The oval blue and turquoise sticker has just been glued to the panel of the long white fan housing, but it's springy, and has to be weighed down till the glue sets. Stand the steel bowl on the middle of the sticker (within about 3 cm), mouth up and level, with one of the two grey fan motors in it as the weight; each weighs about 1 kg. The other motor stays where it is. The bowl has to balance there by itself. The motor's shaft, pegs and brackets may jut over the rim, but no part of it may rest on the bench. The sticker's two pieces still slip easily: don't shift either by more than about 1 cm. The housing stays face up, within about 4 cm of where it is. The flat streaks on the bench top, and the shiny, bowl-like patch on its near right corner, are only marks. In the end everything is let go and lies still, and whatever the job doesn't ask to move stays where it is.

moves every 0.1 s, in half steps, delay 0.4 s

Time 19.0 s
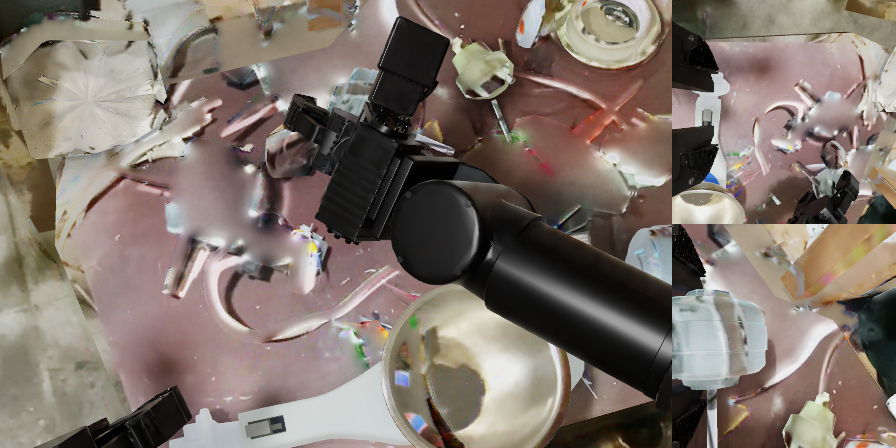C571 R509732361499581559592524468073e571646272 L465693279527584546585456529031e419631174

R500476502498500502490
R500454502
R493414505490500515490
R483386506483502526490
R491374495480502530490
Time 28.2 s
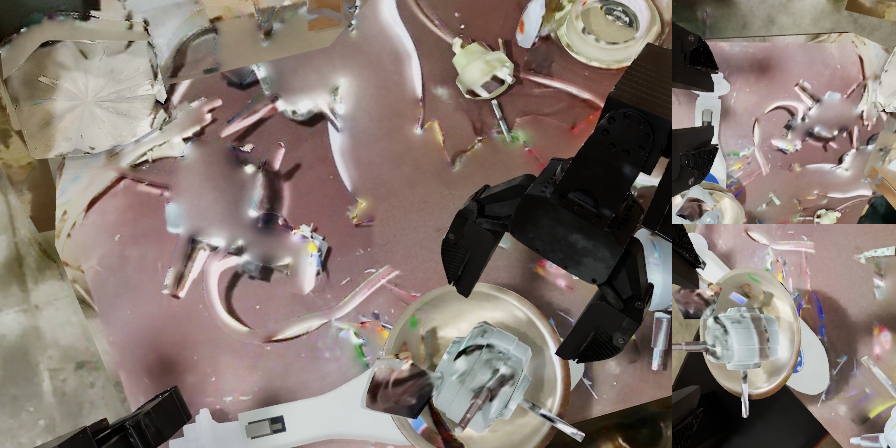C571 R538699295476589461582497443082e625626274 L465693279527584546585456529031e419631174

done
